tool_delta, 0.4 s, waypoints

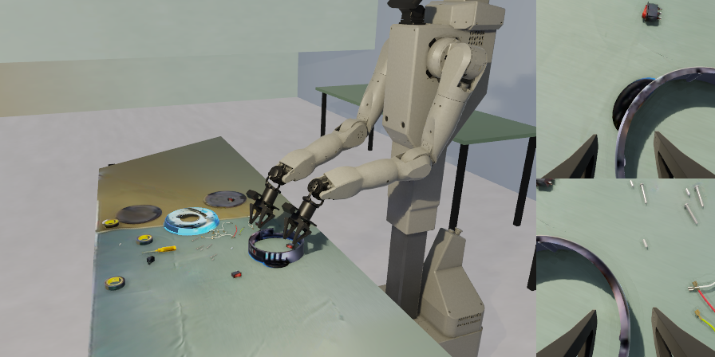R -48 810 1709, -44 79 -43, -70 0 72, 44. L 80 803 1561, -51 76 -40, -64 -1 77, 45. Base. Camera 898, 0 34 94, 100 0 0

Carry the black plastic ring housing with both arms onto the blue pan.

R474506522499500500502 L469493519501501500501 B500500500
